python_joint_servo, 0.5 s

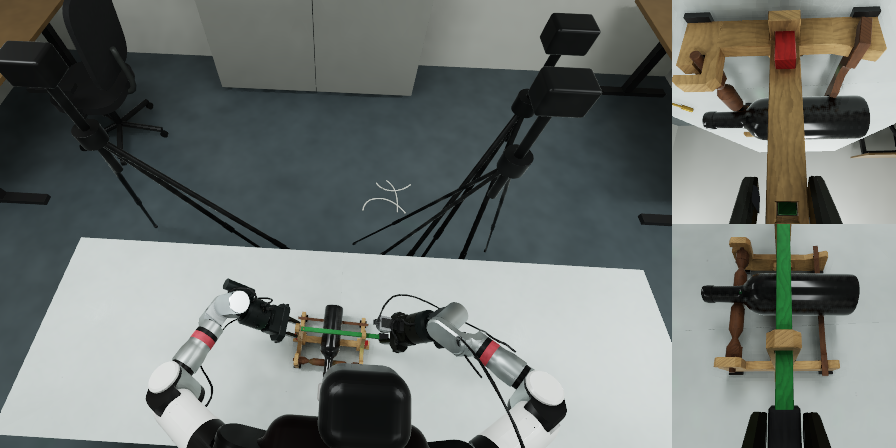R joints -61 -71 52 -103 81 -52 41, 351 -122 191, 3 69 -72, 100 -4 0, 23. L joints -49 60 -32 -78 111 70 -3, 361 176 168, -2 -58 -82, 100 -4 0, 28. Camera 72 29 1395, 50 2 -87, 7 -100 1
right.servo_j([-1.070, -1.231, 0.901, -1.792, 1.412, -0.914, 0.723])
right.gripper.move(0.023)
left.servo_j([-0.848, 1.046, -0.551, -1.359, 1.945, 1.225, -0.057])
left.gripper.move(0.028)

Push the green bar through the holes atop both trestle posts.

right.servo_j([-1.083, -1.216, 0.907, -1.796, 1.429, -0.913, 0.748])
right.gripper.move(0.000)
left.gripper.move(0.000)
